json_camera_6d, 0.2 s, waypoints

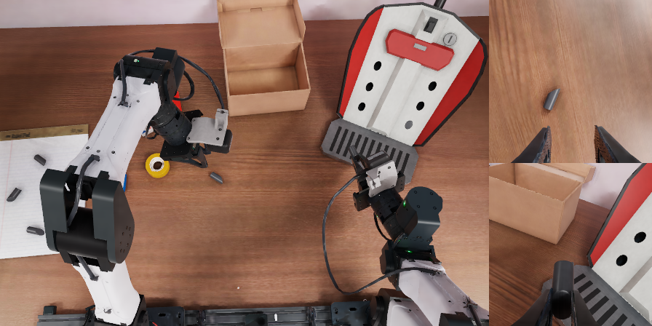R 235 -5 839, -34 -75 57, 90 -44 -4, 13. L -82 -10 822, 42 52 75, -16 85 -50, 29. Camera 913, 0 -35 -94
{"right": {"position": [0.235, -0.005, 0.839], "rotation": [-0.279, -0.497, -0.822, 0.899, -0.437, -0.041], "gripper": 0.013}, "left": {"position": [-0.082, -0.010, 0.822], "rotation": [0.893, -0.086, -0.443, -0.164, 0.852, -0.497], "gripper": 0.029}}

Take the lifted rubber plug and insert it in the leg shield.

{"right": {"position": [0.276, -0.021, 0.836], "rotation": [-0.181, -0.588, -0.788, 0.976, -0.208, -0.069], "gripper": 0.000}, "left": {"position": [-0.092, -0.013, 0.843], "rotation": [0.885, 0.019, -0.466, -0.256, 0.856, -0.450], "gripper": 0.028}}
